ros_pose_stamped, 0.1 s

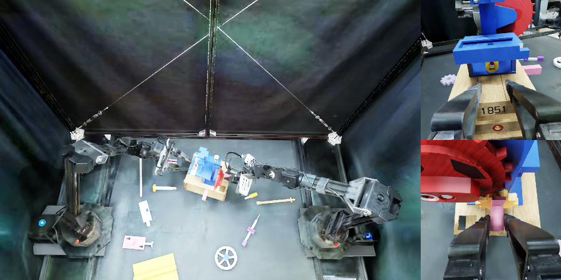R 188 -77 137, 21 70 -69, 97 -26 3, 15. L 237 77 128, -30 -95 -2, -95 30 -4, 29. Camera -214 21 1231, 45 -3 -89, 0 -100 3
right_pose: {position: {x: 0.1884, y: -0.0774, z: 0.1375}, orientation: {x: -0.724, y: -0.565, z: -0.322, w: 0.229}}
right_gripper: {position: 0.0148}
left_pose: {position: {x: 0.2369, y: 0.0767, z: 0.1277}, orientation: {x: 0.411, y: -0.583, z: 0.425, w: 0.557}}
left_gripper: {position: 0.0286}

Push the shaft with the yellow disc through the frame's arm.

right_pose: {position: {x: 0.1887, y: -0.0776, z: 0.1375}, orientation: {x: -0.724, y: -0.565, z: -0.323, w: 0.229}}
right_gripper: {position: 0.0018}
left_pose: {position: {x: 0.2366, y: 0.0769, z: 0.1276}, orientation: {x: 0.411, y: -0.583, z: 0.425, w: 0.558}}
left_gripper: {position: 0.0279}
